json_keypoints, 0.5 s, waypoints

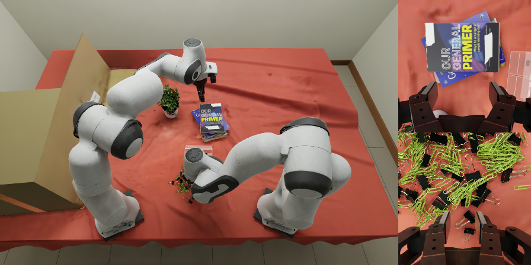R 106 24 91, -9 2 -100, -47 -88 3, 30. L 526 -26 301, 1 -14 -99, -100 -3 0, 60. Camera -186 8 1181, 48 -1 -88, -2 -100 1
{"right": {"points": [117.7, 21.3, 210.8, 118.1, 46.1, 90.7, 94.5, 1.7, 92.0]}, "left": {"points": [525.2, -9.3, 420.1, 486.2, -27.3, 301.1, 566.3, -24.5, 301.4]}}

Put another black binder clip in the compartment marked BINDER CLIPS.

{"right": {"points": [48.0, 46.3, 201.1, 59.2, 67.8, 80.9, 29.0, 27.6, 81.5]}, "left": {"points": [525.2, -9.4, 420.0, 486.2, -27.3, 301.1, 566.1, -24.4, 301.3]}}
